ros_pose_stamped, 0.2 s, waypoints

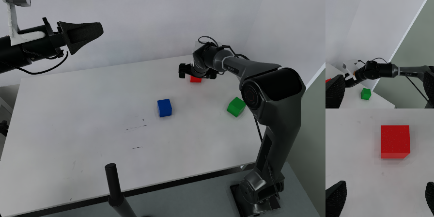R 455 -255 106, 49 -9 -87, -22 -98 -2, 93. L 294 56 452, 31 -95 -3, -83 -28 48, 94. Camera -107 -14 700, 58 -11 -81, -19 -98 -1
right_pose: {position: {x: 0.4554, y: -0.2548, z: 0.1064}, orientation: {x: 0.959, y: -0.110, z: 0.259, w: 0.019}}
right_gripper: {position: 0.0933}
left_pose: {position: {x: 0.2945, y: 0.0563, z: 0.4522}, orientation: {x: 0.667, y: -0.268, z: 0.444, w: 0.535}}
left_gripper: {position: 0.0935}

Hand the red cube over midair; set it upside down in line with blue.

right_pose: {position: {x: 0.4771, y: -0.2725, z: 0.1097}, orientation: {x: 0.949, y: -0.097, z: 0.297, w: 0.032}}
right_gripper: {position: 0.0930}
left_pose: {position: {x: 0.2942, y: 0.0560, z: 0.4523}, orientation: {x: 0.667, y: -0.268, z: 0.444, w: 0.535}}
left_gripper: {position: 0.0931}
